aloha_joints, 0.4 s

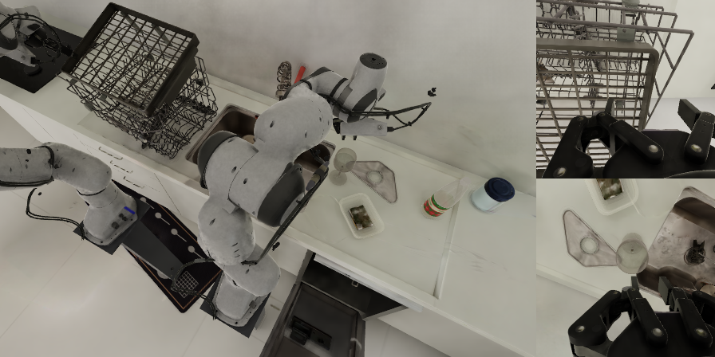R joints -12 -1 0 -118 0 123 -38, 557 -428 541, 10 -2 -99, -40 91 -6, 36. L joints 3 -37 42 -136 6 130 41, 352 653 638, 49 2 -87, 0 100 2, 89. Camera -160 -481 1370, 45 24 -86, 47 -88 0
[0.058, -0.653, 0.741, -2.375, 0.108, 2.262, 0.708, 1.00, -0.216, -0.026, -0.006, -2.065, 0.006, 2.145, -0.658, 0.40]

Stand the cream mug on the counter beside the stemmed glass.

[0.058, -0.653, 0.741, -2.375, 0.108, 2.262, 0.708, 1.00, -0.186, -0.273, 0.074, -2.263, -0.047, 2.106, -0.361, 0.40]
